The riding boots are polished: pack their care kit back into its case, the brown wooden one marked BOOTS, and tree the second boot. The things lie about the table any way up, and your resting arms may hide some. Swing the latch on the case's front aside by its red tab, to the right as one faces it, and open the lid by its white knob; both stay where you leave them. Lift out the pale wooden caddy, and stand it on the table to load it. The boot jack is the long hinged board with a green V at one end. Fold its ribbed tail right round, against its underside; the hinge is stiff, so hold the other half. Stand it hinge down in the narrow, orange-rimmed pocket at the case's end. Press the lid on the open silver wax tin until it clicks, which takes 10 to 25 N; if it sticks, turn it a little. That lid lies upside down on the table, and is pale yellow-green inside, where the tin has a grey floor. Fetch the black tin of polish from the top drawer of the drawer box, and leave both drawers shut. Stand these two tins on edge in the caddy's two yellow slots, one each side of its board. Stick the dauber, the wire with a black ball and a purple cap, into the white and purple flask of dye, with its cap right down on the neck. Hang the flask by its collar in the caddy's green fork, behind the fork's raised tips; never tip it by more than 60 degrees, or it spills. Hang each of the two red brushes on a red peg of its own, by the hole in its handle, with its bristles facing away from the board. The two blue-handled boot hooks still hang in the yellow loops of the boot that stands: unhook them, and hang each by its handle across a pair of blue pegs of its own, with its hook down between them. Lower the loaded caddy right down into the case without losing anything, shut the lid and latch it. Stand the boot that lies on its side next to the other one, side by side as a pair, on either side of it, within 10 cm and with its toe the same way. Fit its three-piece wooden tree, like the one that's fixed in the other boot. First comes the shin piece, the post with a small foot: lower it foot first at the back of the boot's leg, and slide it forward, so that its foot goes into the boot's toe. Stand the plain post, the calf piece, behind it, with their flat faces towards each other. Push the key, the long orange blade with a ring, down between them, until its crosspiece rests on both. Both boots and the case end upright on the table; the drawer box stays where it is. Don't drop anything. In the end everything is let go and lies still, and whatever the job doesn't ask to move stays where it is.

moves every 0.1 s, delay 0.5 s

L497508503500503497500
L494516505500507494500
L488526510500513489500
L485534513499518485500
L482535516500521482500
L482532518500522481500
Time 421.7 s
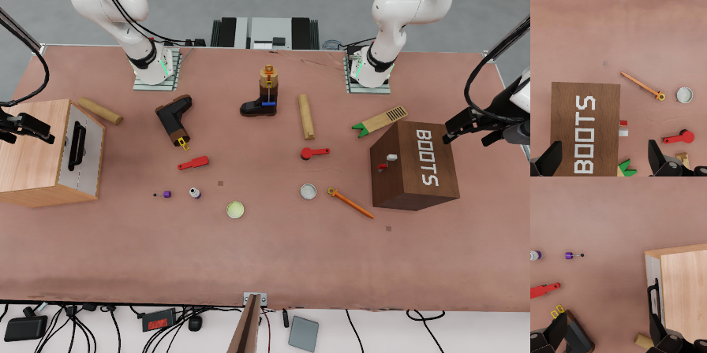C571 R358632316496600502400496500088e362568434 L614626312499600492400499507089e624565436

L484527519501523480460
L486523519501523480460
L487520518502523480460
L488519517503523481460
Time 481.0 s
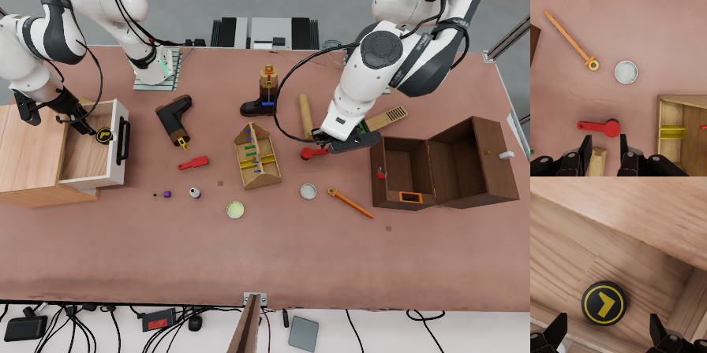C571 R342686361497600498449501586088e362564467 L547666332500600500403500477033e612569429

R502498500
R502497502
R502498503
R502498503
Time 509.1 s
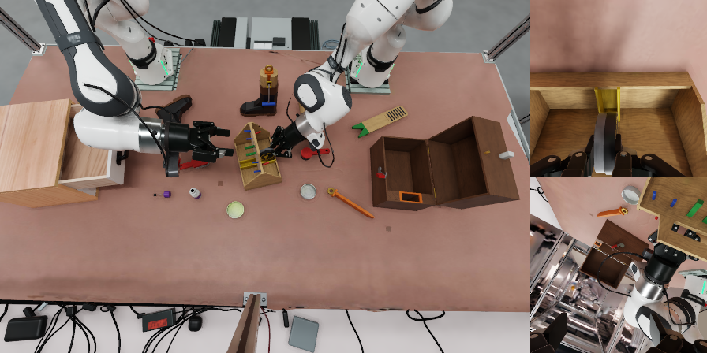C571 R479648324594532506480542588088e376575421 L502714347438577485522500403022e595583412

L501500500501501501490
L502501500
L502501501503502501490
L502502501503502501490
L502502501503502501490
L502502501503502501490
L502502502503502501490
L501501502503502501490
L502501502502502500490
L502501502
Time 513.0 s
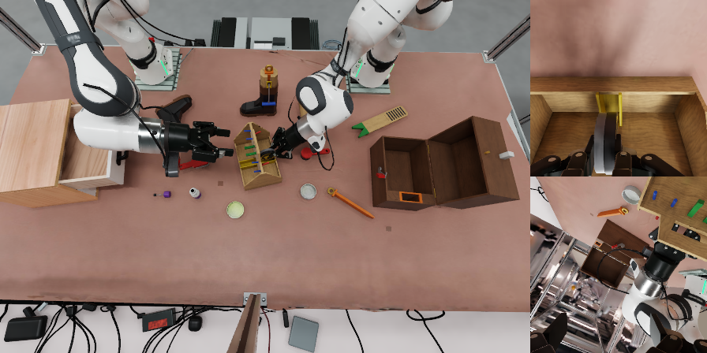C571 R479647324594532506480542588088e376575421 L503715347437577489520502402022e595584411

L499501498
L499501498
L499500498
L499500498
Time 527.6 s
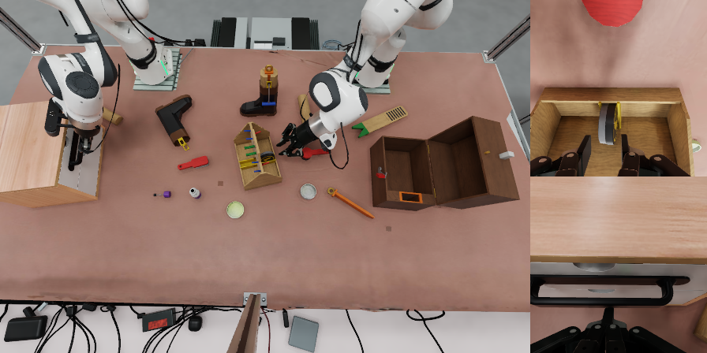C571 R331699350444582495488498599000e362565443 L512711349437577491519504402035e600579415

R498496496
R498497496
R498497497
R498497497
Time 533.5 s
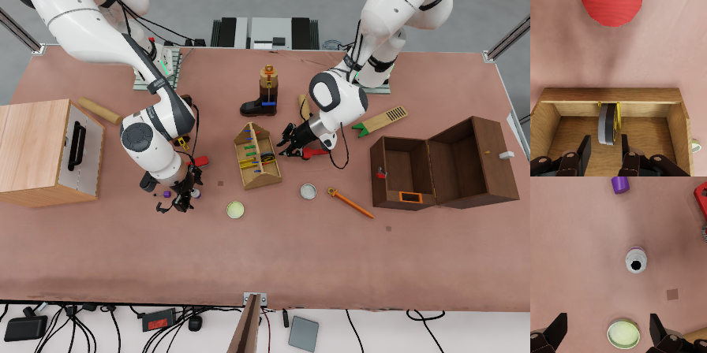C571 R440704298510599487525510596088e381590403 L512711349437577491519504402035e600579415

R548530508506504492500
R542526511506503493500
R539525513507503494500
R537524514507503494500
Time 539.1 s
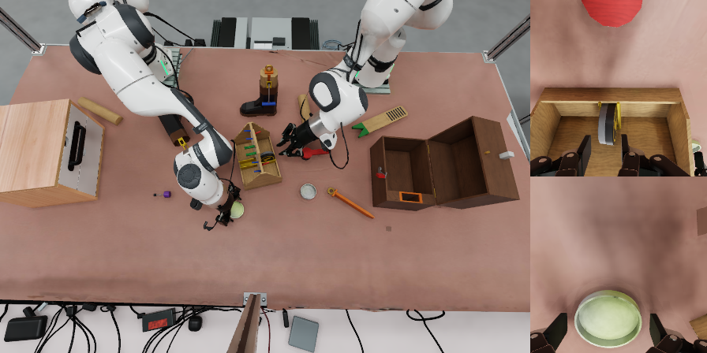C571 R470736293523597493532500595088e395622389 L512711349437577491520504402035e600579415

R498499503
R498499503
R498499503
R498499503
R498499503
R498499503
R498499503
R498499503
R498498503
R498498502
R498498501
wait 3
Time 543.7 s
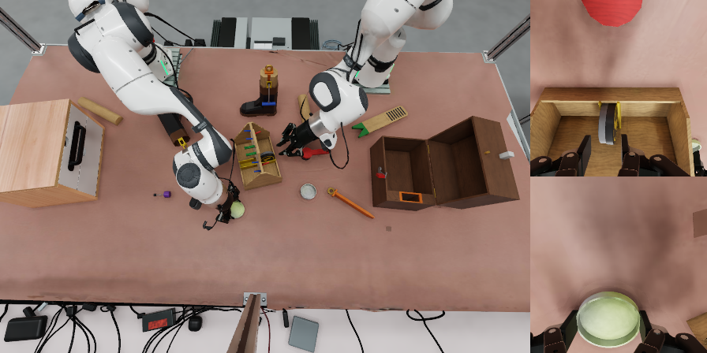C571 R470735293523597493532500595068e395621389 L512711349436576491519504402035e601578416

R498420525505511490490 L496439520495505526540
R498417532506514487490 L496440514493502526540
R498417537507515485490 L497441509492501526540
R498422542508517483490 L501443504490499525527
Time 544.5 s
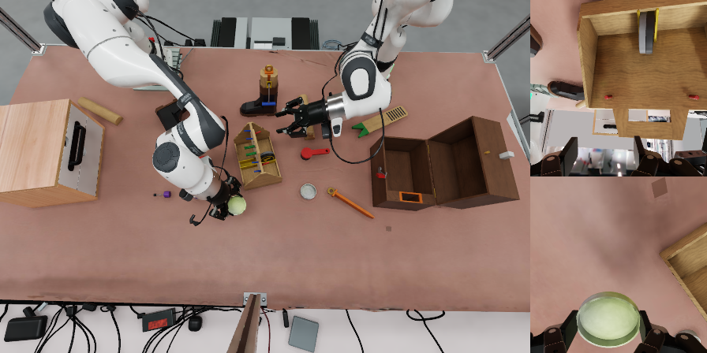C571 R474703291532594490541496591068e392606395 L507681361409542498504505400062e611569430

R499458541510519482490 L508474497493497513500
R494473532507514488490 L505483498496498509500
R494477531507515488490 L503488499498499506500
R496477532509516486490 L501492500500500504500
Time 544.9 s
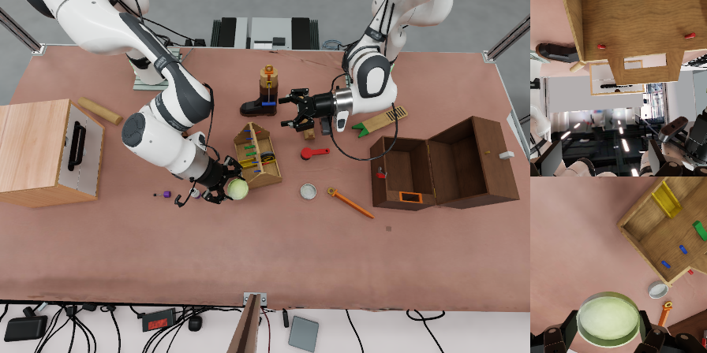C571 R479678301549587491554477581068e385590404 L507664361401515493506493400089e614567435

R498476535511517484490 L501493500
R497475538512517483490 L501494499
R496477538512516484490 L501494499
R494481539512515484490 L501495499
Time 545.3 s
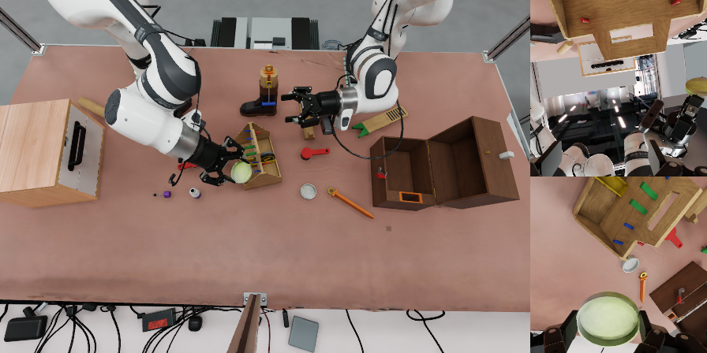C571 R483665309563577491560459569068e380581412 L509658360401502489511486402089e615566435

R494485538513515484490 L500497500
R494489538513514485490
R493493538514513485490
R494494538515512485490
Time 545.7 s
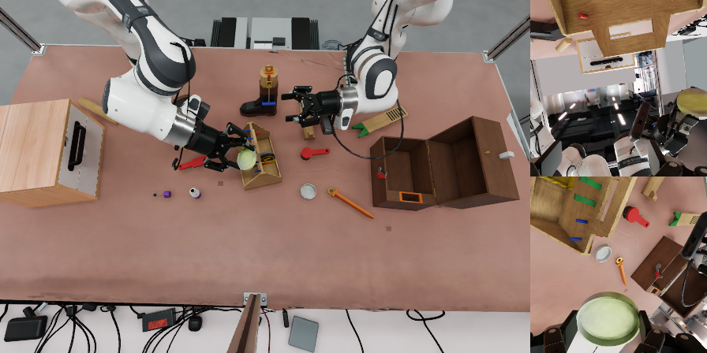C571 R488657318576565491559439553068e378577418 L510657360401501489511485402089e615566435

R494496539515511484490
R494498538516510484490
R494501538516509484490
R494504538517508484490
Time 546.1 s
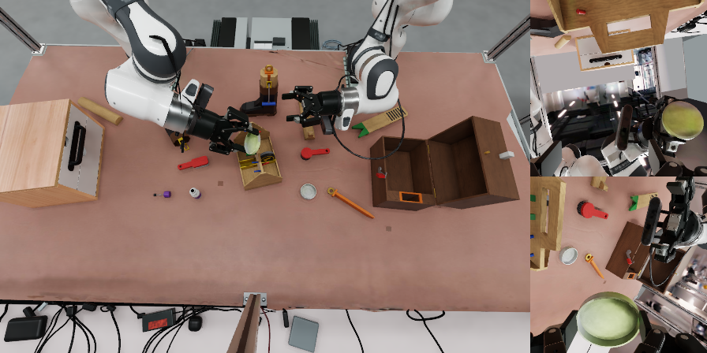C571 R492650327586550490550421535068e376573425 L510657360401499489511485402089e615566435

R494508537517508484490
R494511537517507484490
R493516533515506487490
R491518528512505490490
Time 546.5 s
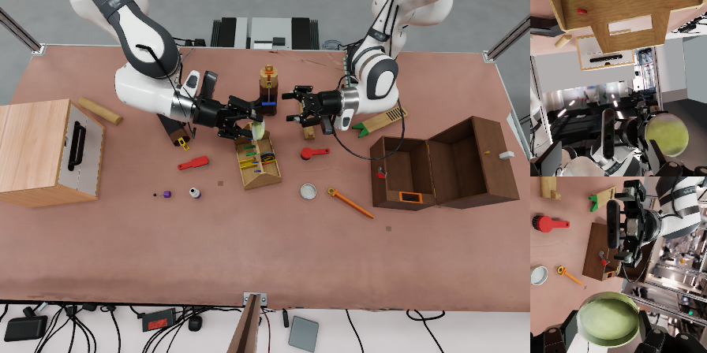C571 R497647337594534490535407515068e376571430 L510657360401499489511486402089e615566435

R490519522509505493490
R490517516507505495490
R490518512505504497490
R490518509503504498490
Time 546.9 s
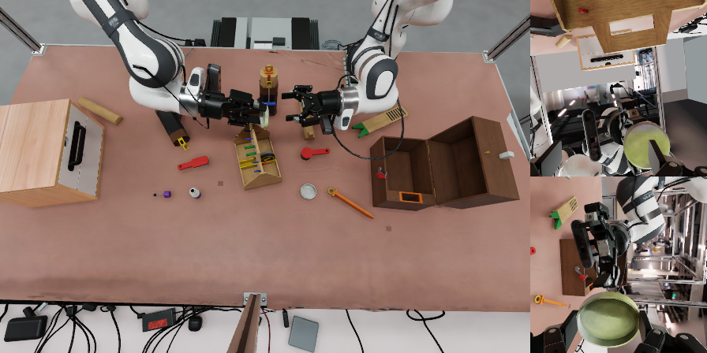C571 R501647348598516490516401495068e376570431 L510657360401499489511486402089e615566435

R490518507502504499490
R491519506502504499490
R491519506502503499490
R491519506502503499490
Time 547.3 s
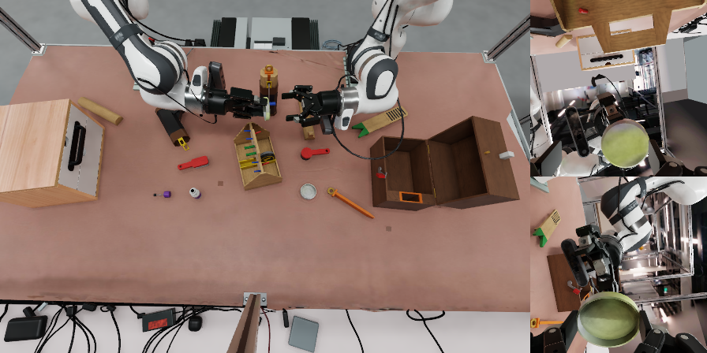C571 R502650355599508490506402484068e376570431 L510656360401499489511486402089e615566435

R491517504501503500490
R490515502500504501490
R490513501500504501490
R489511501499504502490
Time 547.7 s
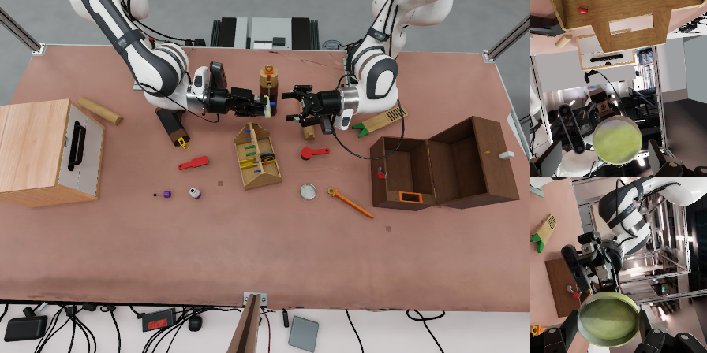C571 R503652357599505490504402481068e376570431 L510656360401499489511486402089e615566435

R489511501499504502490
R489512501499503502490
R489511501500503502490
R491507501
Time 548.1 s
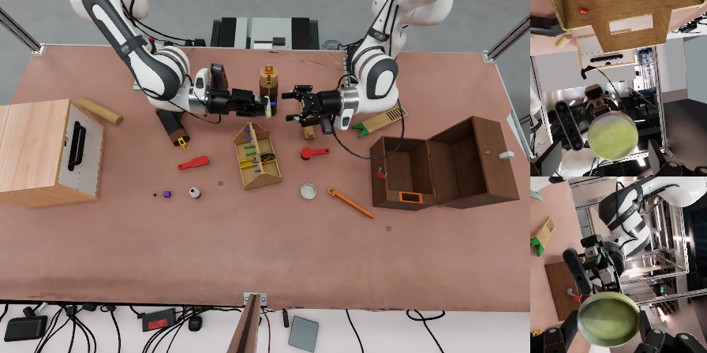C571 R503653358599504491502402479068e376571429 L510656360401499489511486402089e615566435

R495502500
R498499501
R500497501
R500497501
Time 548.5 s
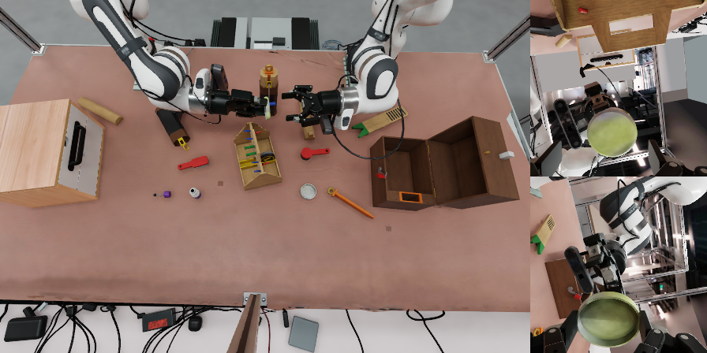C571 R502655358599504489501402479068e376571429 L510656360401499489511486402089e615566435

R499497500
R499498500
hold
hold
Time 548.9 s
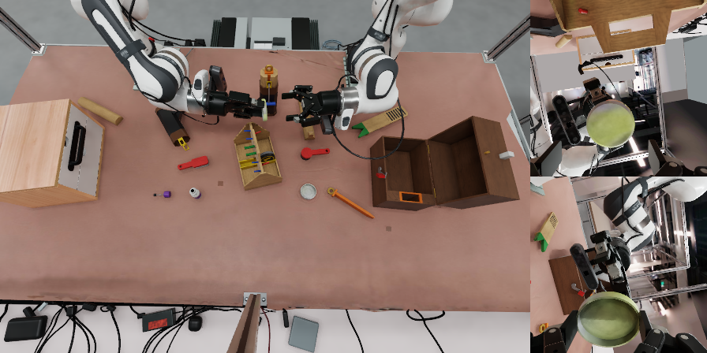C571 R500657358599504487502402479068e376571429 L510656360401499489511486402089e615566435

hold
hold
hold
hold
hold
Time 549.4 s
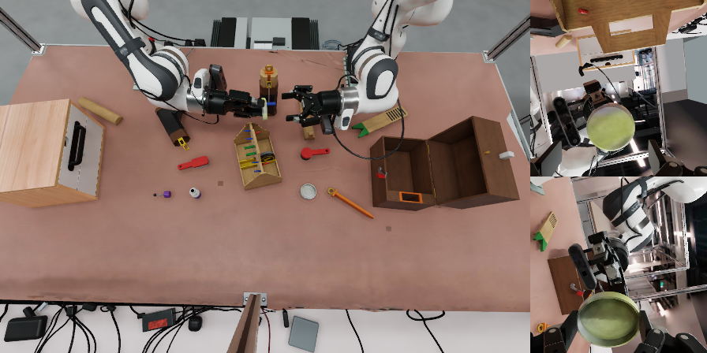C571 R501656358599504487502402480068e376571430 L510657360401499489511486402089e615566435

hold
L490500498
L481501497500499499500
L474501496
L471503497500499500500
L474504496
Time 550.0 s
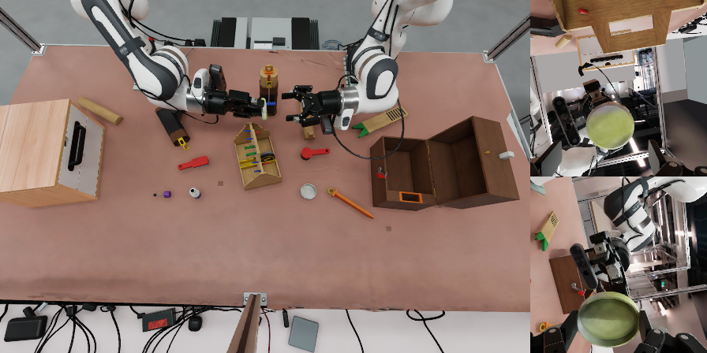C571 R500656358599505487502402480068e376571430 L510657360401499489511486402089e615566435

L478507495
L483509493
L485510492
L486510492
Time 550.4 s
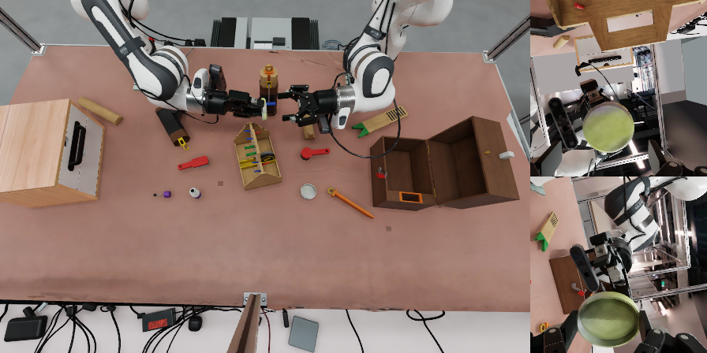C571 R500656358599505487502402479068e376571430 L506655360401500488512486402089e614566436

L486510493
L485510494
L486510494
L489510495
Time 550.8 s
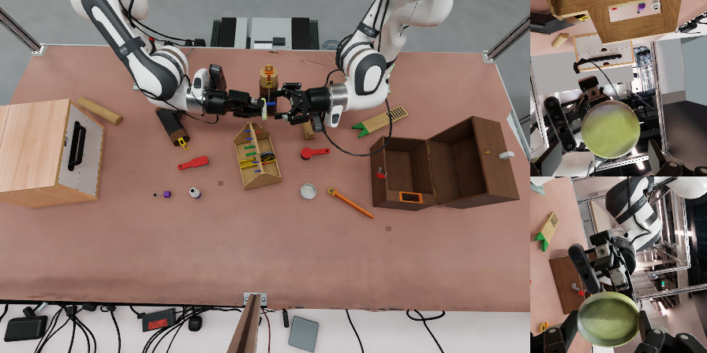C571 R500656358599505487502402479068e376571430 L500654360401500487512486402089e613567435

L492510495
L494510495
L495509495
L495509495
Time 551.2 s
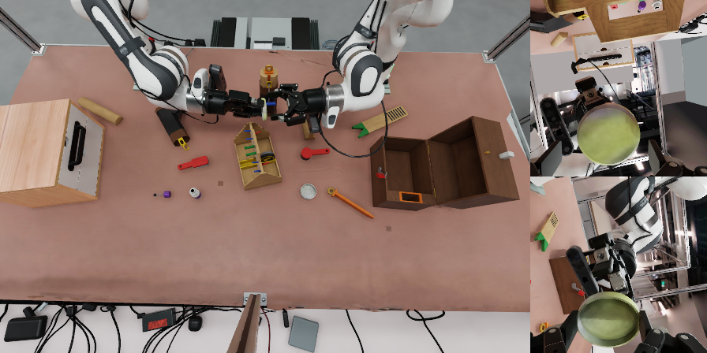C571 R500656358599505487502402479068e376571430 L497654359401500487512487402089e612567434

L496508495
L497507496
L499503497
hold
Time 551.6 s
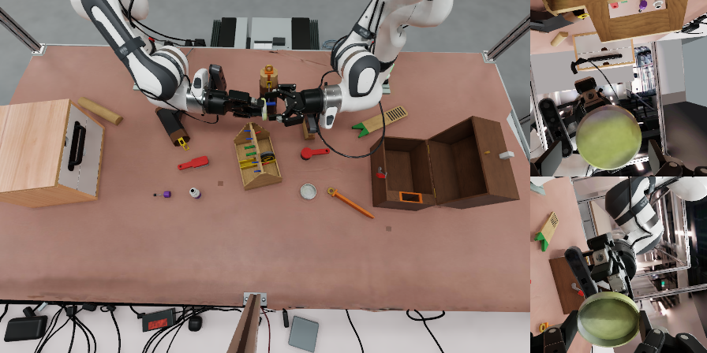C571 R500656358599505487502402479068e376571430 L496655359401500488512487402089e612568432

L501497500
L502496501
L503497501
L503497501
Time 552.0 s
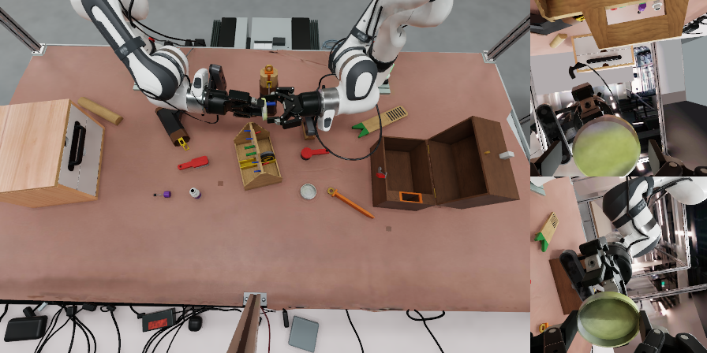C571 R500656358599505487502402479068e376571430 L495657358401500487512486402089e611569430

L503497502
L502498502
L502498503
L502498503
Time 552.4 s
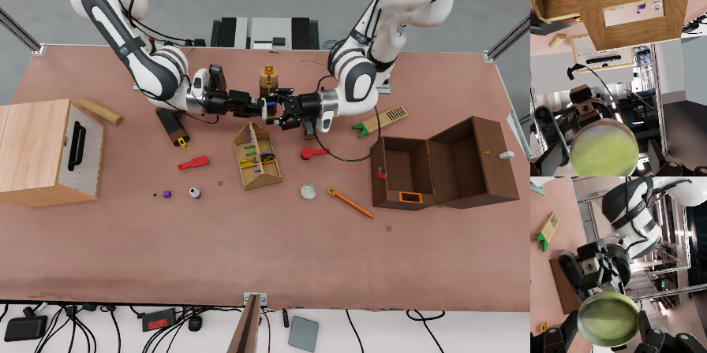C571 R500656358599505487502402479068e376571430 L494657358401500487512486402089e611569428

L502498503
L502498503
L502498503
L502499503
L502499502
hold
L501500500500499500460
L500500499500499500460
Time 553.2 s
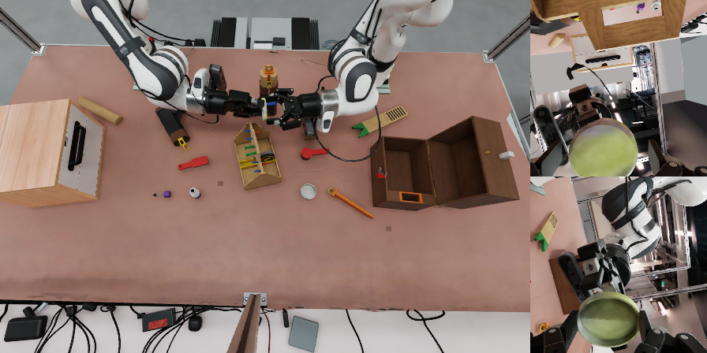C571 R500656358599505487502402479068e376571430 L495657357401500487513486402089e611569429

L500500499500499500460
L499500499500499500460
L498500501500500500460
L498500501500500500460
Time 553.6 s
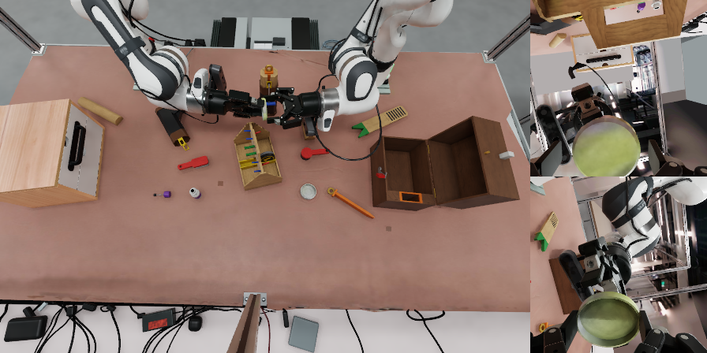C571 R500656358599505487502402479068e376571430 L495657358401500487512486402089e611569429

L498500500500500500460
hold
hold
hold
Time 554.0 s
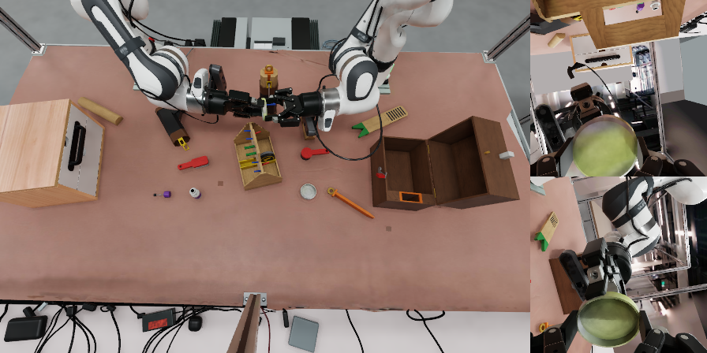C571 R500656358599505487502402479068e376571430 L495657358401500487513486402067e611569430

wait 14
R500500500500500500520
R500500500500500500520
R500500500500500500520
R500500500500500500514
L505503495
L507504494
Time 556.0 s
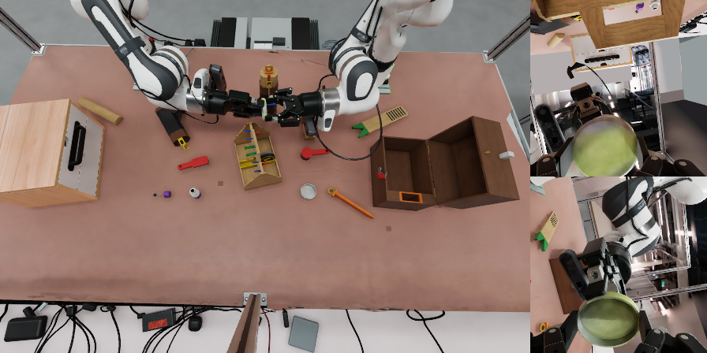C571 R500656358599505487502402479068e376571430 L495657358401500486513486402067e611569430

L507504494
L506503495
L505502497
L503502499
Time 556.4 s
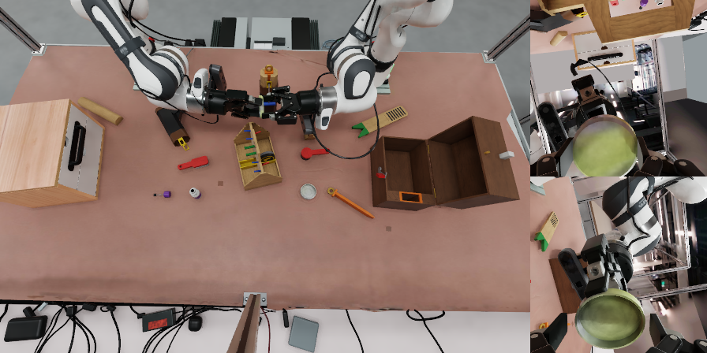C571 R500656358599505487502402479088e376571430 L493656359401499488512486402067e611569430

L502502501
L501502502
L500501502
hold
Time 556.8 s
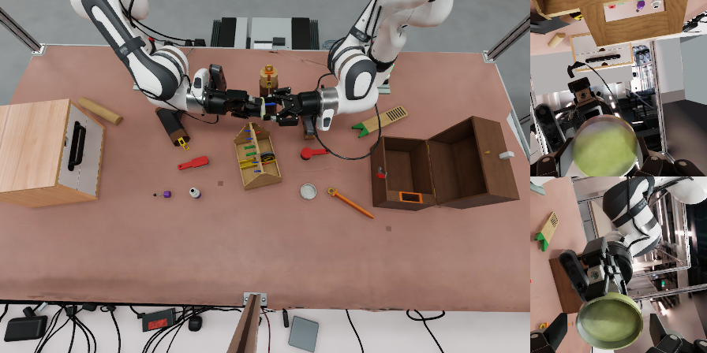C571 R500656358599505487502402479088e376571430 L494656358401500487513485402067e611569430

hold
hold
hold
hold
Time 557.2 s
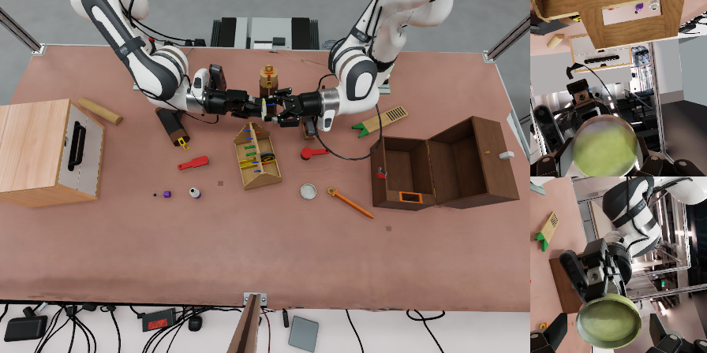C571 R500656358599505487502402479088e376571430 L495657357401500486514486402067e611569430

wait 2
R489499502
R477499503
R463498505
R450496509
R451495511
R448496510 L499491502500503498490
R447497509 L498483505499506495490
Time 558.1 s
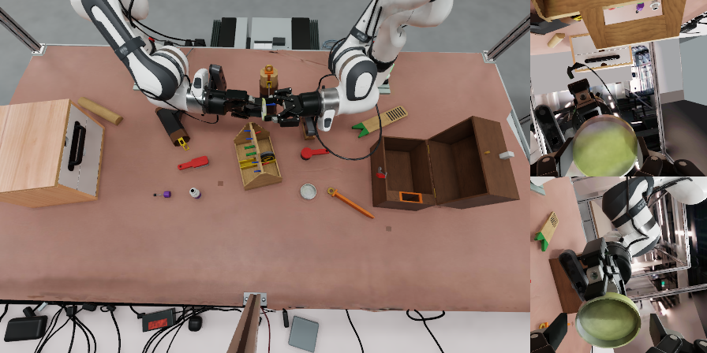C571 R500656358599505487502402479088e376571430 L495657358401500486513486402067e611569430

R454497507 L498480505499506495490
R453499502 L499477507498509491490
R452501498 L501478508498511488490
R452502496 L502480509497511486490
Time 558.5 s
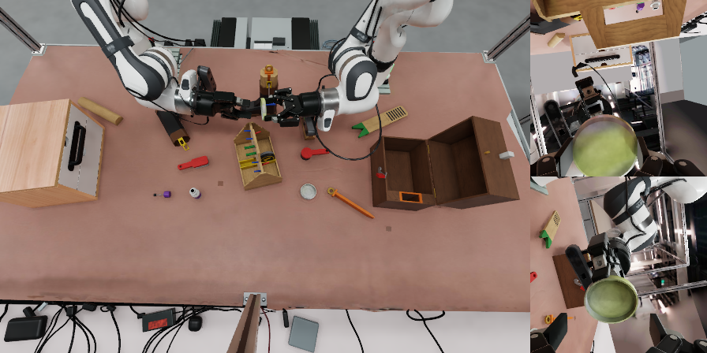C571 R490657357599505487502402479088e374569434 L495657358401500487513486402067e611569430

R450502494 L504486507497511485490
R450502493 L505493506496511484490
R449501493 L507499505496511484490
R463500498 L506500501496507488490
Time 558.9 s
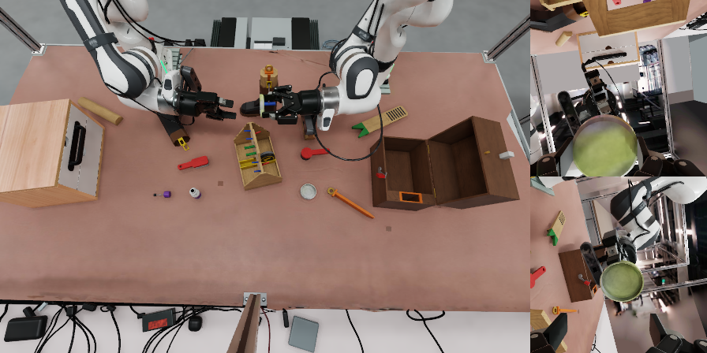C571 R479657357599506487503402479088e373567440 L494653359400501492508486401067e611568431

R463500497 L508503499496506487490
R462501497 L509508498495507486490
R456502495 L511511498495509484490
R465501497 L509506495496506488490
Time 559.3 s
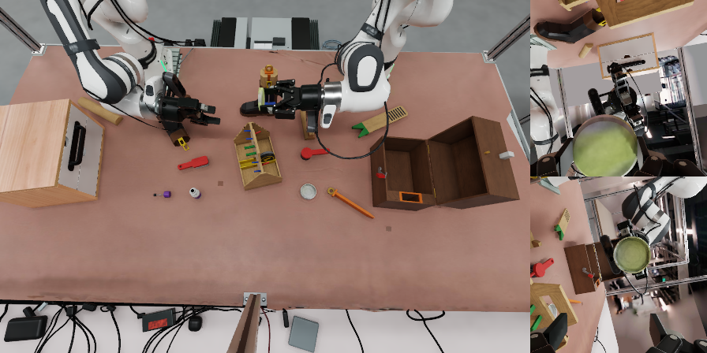C571 R464659352599507487504402479088e370567439 L494650362401514506491483402067e612567435

R464502495500499497500 L510509493495505488490
R464504494500499497500 L511514492495506487490
R458505492501498497500 L513519492494508485490
R468503492501499496500 L509514490495505488490
